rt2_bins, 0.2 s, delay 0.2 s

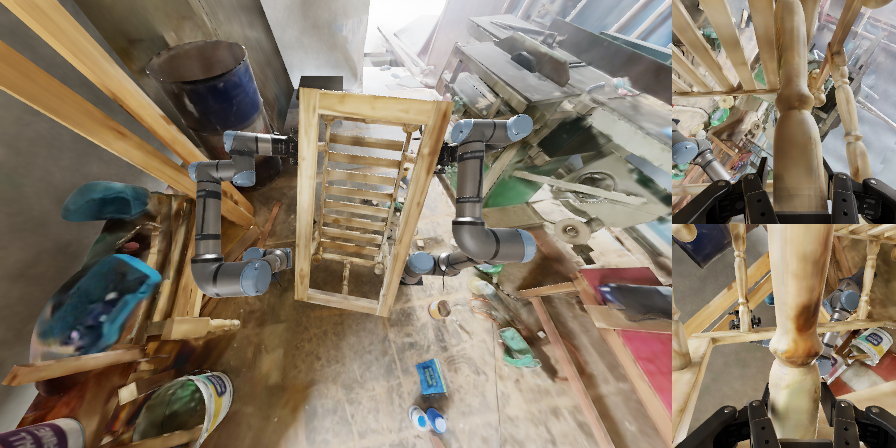R 272 -341 840, -24 96 -15, -60 -27 -75, 51. L 326 100 854, 24 -93 -29, 58 -10 81, 53. Camera -329 -19 1390, 49 2 -87, 3 -100 -1

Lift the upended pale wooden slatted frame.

0 130 128 128 128 128 128 106 130 128 127 128 129 128 101
